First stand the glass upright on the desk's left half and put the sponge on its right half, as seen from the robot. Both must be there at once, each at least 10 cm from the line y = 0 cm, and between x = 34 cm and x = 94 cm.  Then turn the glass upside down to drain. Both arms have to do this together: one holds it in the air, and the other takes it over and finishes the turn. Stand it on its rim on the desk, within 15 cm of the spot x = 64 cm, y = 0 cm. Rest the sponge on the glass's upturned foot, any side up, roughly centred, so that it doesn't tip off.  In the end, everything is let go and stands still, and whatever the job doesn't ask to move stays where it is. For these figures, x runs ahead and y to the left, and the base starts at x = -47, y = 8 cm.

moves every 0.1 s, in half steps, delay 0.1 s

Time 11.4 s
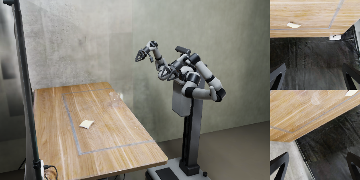C520 R498623769429565473498460408089e563656834 L544624651428564473535499406090e631647637

B519501500
B519501500
B519501500
B519502500
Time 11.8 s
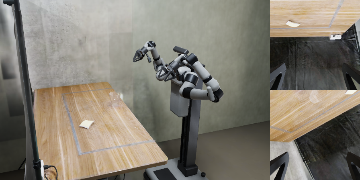C520 R494623768429565473498460408089e559656832 L540624649428564473535499406090e626647635

B519502500
B519502500
B519502500
B519501500
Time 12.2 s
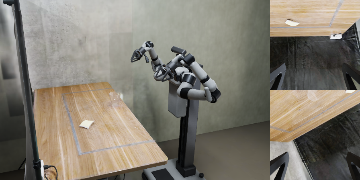C520 R489623766429565473498460408089e554656831 L535624647428564473535499406090e622647634

B519501500
B519501500
B519501500
B519502500
